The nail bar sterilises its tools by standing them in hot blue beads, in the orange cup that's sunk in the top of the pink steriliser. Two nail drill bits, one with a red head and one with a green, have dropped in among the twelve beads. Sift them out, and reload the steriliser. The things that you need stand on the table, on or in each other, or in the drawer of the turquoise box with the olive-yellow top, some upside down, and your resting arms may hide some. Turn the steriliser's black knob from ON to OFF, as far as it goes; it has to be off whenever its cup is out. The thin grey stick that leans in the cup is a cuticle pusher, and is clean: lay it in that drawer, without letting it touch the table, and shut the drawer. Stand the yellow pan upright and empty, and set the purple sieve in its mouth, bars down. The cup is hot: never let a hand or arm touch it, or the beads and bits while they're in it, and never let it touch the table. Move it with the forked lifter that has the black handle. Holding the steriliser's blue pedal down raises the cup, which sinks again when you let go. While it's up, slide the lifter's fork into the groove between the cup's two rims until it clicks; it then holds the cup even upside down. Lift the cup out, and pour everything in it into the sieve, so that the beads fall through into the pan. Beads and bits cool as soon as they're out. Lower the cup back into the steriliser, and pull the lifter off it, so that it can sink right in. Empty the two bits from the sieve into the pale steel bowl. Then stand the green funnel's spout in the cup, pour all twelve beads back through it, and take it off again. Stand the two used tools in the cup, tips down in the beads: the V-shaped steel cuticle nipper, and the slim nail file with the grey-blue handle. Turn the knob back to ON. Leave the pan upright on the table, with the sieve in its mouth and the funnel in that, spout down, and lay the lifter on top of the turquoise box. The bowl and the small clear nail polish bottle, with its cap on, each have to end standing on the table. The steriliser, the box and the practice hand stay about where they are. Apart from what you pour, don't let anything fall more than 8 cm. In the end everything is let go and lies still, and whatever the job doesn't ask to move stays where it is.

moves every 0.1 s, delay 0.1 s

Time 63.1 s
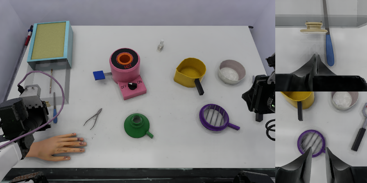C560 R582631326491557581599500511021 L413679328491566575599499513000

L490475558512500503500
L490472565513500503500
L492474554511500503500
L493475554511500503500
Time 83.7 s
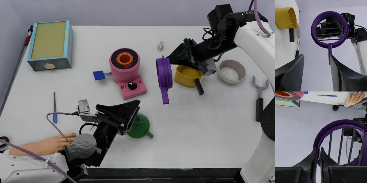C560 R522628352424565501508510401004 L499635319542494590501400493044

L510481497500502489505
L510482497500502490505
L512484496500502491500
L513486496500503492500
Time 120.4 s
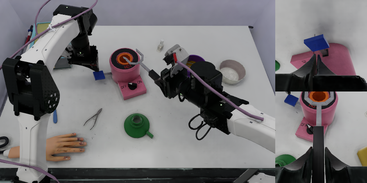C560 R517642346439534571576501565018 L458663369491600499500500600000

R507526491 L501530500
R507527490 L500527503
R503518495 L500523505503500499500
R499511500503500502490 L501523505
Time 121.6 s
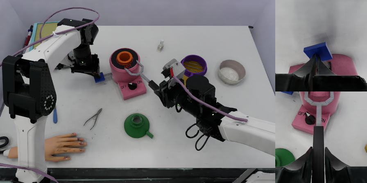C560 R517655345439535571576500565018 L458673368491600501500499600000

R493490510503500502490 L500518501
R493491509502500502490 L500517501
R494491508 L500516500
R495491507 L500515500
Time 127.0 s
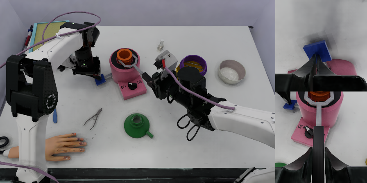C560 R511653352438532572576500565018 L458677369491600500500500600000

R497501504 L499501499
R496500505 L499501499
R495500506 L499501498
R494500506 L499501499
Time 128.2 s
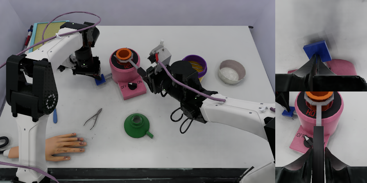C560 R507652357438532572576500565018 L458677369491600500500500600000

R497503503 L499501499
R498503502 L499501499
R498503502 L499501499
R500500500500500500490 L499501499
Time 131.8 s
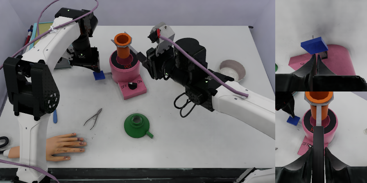C560 R506632358439532572576500565018 L459665370492600500500500600000

R500503500 L497485495
R500504501 L498488496
R500503500 L498491497
R500503500 L499493498
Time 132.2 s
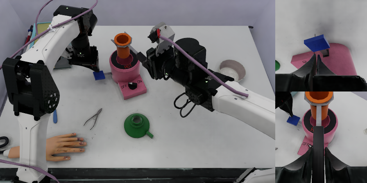C560 R506632358439532572576500565018 L458663369491600499500501600000

R500503500 L500494500
R500503501 L500494501
R500503500 L501494502
R500503500 L501494502
R500503500 L501495502
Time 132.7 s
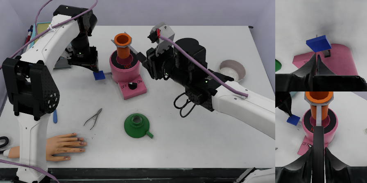C560 R506632358439532572576500565018 L458663368490600498500502600000

R500502500 L500495501
L500497501
hold
hold
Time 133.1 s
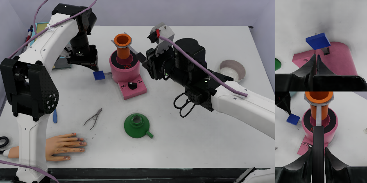C560 R506633358439533572576500565018 L458661369491600500500500600000

L500503500
L500503500
L500503500
L501502500
L500502500
L500502500
L500502500
L500502500
L500502500
R504503497499498493490 L500501500501503499500
R509506493497497486490 L499499501504507498500
R509491494499496483490 L496497496505511498500
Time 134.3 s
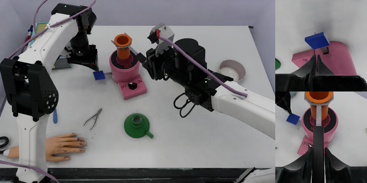C560 R506634357439534572576500565018 L458661369491600501501499600000

R507471496502495483490 L493491493507513497500
R504454500506494486490 L492486494508513496500
R516455500508495485490 L489484492510516495500
R530465497508497482490 L488485490511519495500
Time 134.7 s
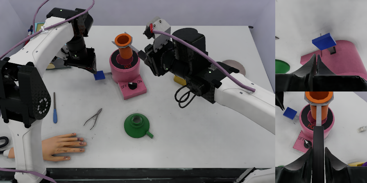C560 R507627358440540570573489568018 L456660365492600505512496599000

R530481494504498484490 L492491493508516496500
R541486493503501484490 L493489495509516496500
R547485495504502484490 L494491497510516497500
R547484495505502485490 L493495492508516498500
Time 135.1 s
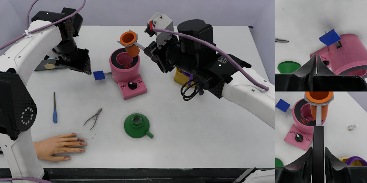C560 R514624357444546569568478569018 L452656361496599514526488596000

R551483495505503484490 L491491492509516498500
R552487494504503483490 L491488494511517498500
R549491493503502484490 L492490493510516498500
R551494492502502483490 L491490492511517499500
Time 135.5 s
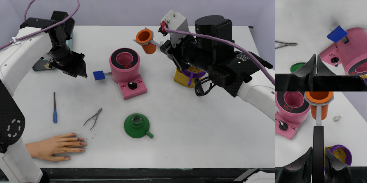C560 R527622358452549573567467566018 L449654356499598521539481590000

R553495491501502482490 L492490493511518500500
R548497490500502483490 L492492494510517500500
R550499490499503483490 L492491494511517500500
R551499489499503482490 L491492494512517501500
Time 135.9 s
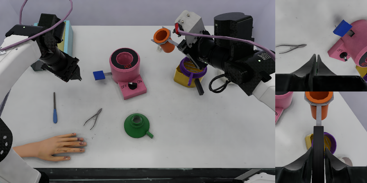C560 R540620358461553575565457563018 L446651352501596529552475582000

R548499489499502484490 L492493493511516501500
R551498489498503483490 L492491494512517502500
R551498489497503483490 L492490495512517503500
R547499489497503484490 L493492495511516503500
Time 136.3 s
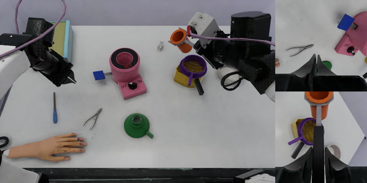C560 R553620358471557577561449561018 L442648348504593537563469571000

R548495491497503484490 L492492495511516503500
R549489492499503485490 L491491494512517504500
R544486493500503487490 L492493495511515503500
R538496493499500486490 L491491493513516505500
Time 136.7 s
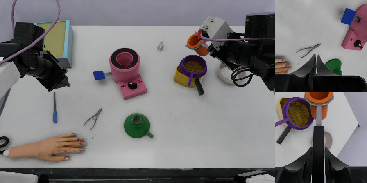C560 R567622358482562576558444560018 L439645343505589545574466559000

R530509492497497485490 L490489492514518506500
R519519490496495485490 L488488490516521509500
R513530488494494486490 L487486491517522511500
R507521491496495490490 L487486491518523513500
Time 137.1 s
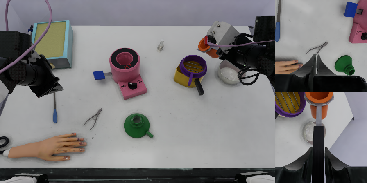C560 R575625358488565575552439560018 L436643338506585552582466546000

R505505495499496493490 L488487491518523514500
R504493498502498496490 L487487491517522515500
R503491499502499497490 L487487492517521515500
R503492497502499497490 L487487492517520516500
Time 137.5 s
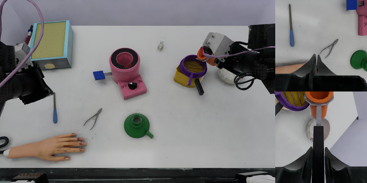C560 R576632356489569572545439565018 L430638331506576565594473522000

R503493497501499497490 L489488493516518515500
R503493496 L493491498513514512500
R503495497 L495491501511512510500
R502497497 L495494503509511509500
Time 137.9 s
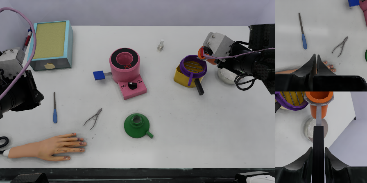C560 R576630356490568572544438565018 L426634326505567574599485506000

R501499497 L495495503508509508500
R501500498 L496494503508509508500
R501500498 L498494504508508506500
L498494505507507506500
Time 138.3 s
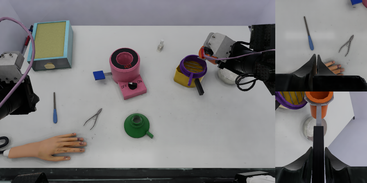C560 R577630356490568572543437565018 L424632323504563577600494499000

L497495505507506505500
R500498501 L498495505506506505500
R500498501 L498497507505505503500
L500497509504504501500
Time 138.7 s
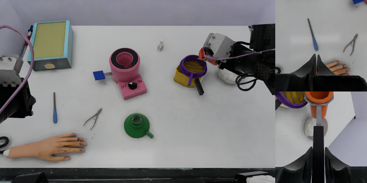C560 R577630355490569572543438565018 L423631322503560580600500496000

L502499510503504500500
L502500510503503499500
L503499510503503499500
L503499510503503499500
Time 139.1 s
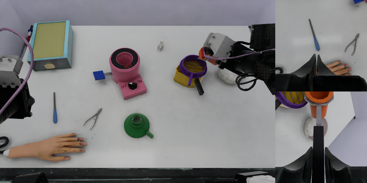C560 R577630355490569572543438565018 L423631321503559581600501495000

L502498510503502499500
L501498507
L500499504
hold
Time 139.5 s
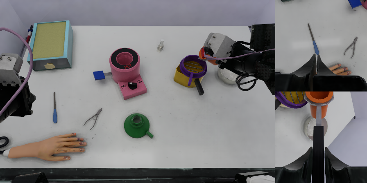C560 R577630355490569572543438565018 L423630323505556583600501493000

hold
hold
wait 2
R504498500501503494490
R509497499501506487490
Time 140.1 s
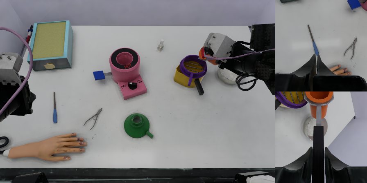C560 R577630355491569572543437565018 L423630324506556583600501493000

R503496498501506479490
R494496497501504475490
R485497498501502472490
R484500500500502471490
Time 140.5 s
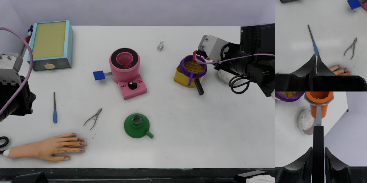C560 R576628355503567574534430562018 L423630324506556583600501493000

R487506501499504471490
R488511501499505470490
R489512499499505471490
R490511498500505471490
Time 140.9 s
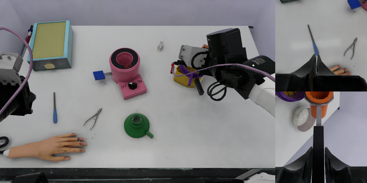C560 R569629355516566574518425563018 L423630324506556583600501493000

R491509498500505472490
R492506498501505472490
R493504498501505472490
R493501498502504472490
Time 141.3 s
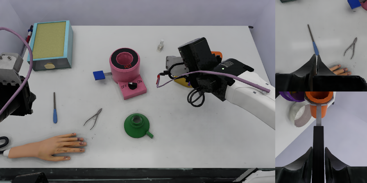C560 R562633355531561573498424565018 L423630324506556583600501493000

R493498497502504472490
R493498496502504471490
R492496496501504471490
R493496494501505470490
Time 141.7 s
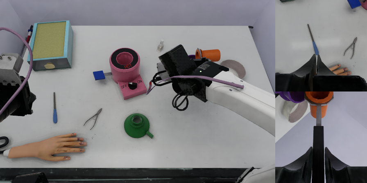C560 R557634356541553574484424564018 L423630324506556583600501493000

R494496493501505469490
R495496491500504467490
R496498490500504467490
R495498490500504466490
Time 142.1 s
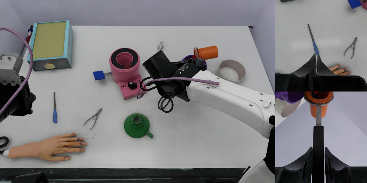C560 R552635357550545574472428563018 L423630324506556583600501493000

R495500490500504465490
R495501490500503465490
R499499490500503471490
R500499490500502474490
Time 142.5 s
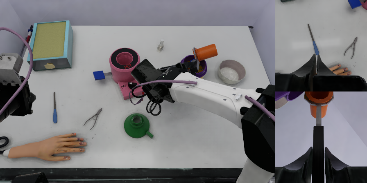C560 R548637357559534574458435563018 L423630324506556583600501493000

R499497491500502476490
R498499491500502476490
R496501490499501476490
R497502490498501477490
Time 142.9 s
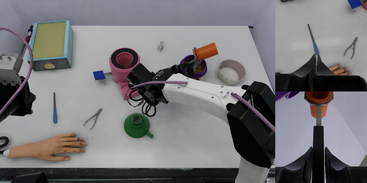C560 R547638357563528573453439563018 L423630324506556583600501493000

R498501490499500478490
R498499492499500479490
R499498491499500481490
R500497491499500482490
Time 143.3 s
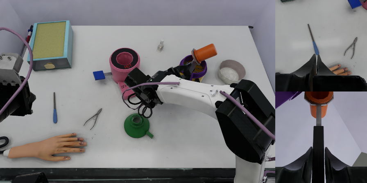C560 R545640357564524573450442564018 L423630324506556583600501493000

R500496491499500483490
R501495491500499484490
R501495491500499484490
R501495491499499484490
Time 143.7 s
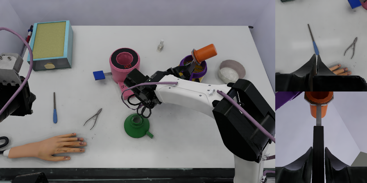C560 R545640357565523572449443564018 L423630324506556583600501493000

R502497491499500485490
R503498493498500486490
R505499495498501489490
R505497497500501494490
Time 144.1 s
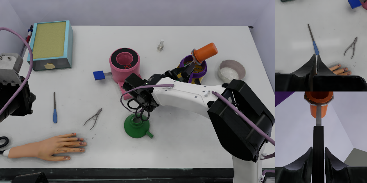C560 R544640355566518573443449564018 L423630324506556583600501493000

R502496499
R501497500
hold
hold
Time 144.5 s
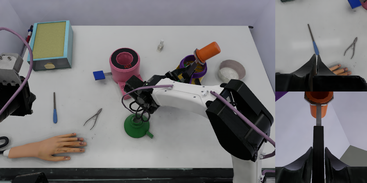C560 R545639354567514573441452564018 L423630324506556583600501493000

hold
hold
R500492501
R500484501
R501464500499500500490
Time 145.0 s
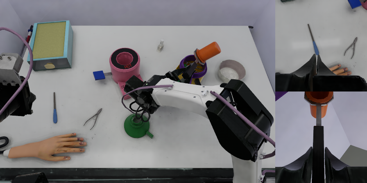C560 R545639354567514573441451564018 L423630324506556583600501493000

R502446499498500500490
R502438498498500505490
R503434496498500510490
R499450496498500517490
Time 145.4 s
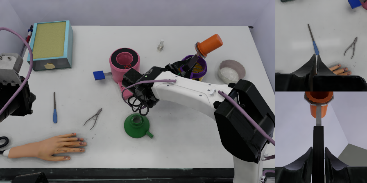C560 R544628355567514573441451564018 L423630324506556583600501493000

R496470496497500523490
R492490496496499528490
R489501496495499531490
R486505496495498533490
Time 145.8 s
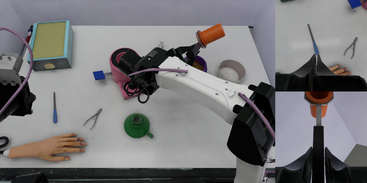C560 R543616356565523572450441564018 L423630324506556583600501493000

R482504497496498535490
R481504497497498536490
R479503497497498536490
R478503497497497537490
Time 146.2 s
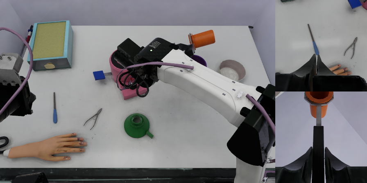C560 R539617356557540572467431564018 L423630324506556583600501493000

R477501497498497538490
R476500497498497538490
R475495499500497540490
R474491500502497542490
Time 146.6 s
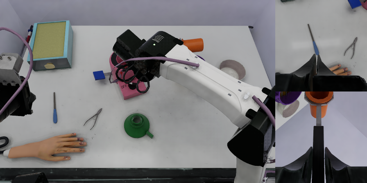C560 R535620356545555570485427567018 L423630324506556583600501493000

R472488501503497543490
R472487502503497544490
R471486504503497544490
R470485505503497545490
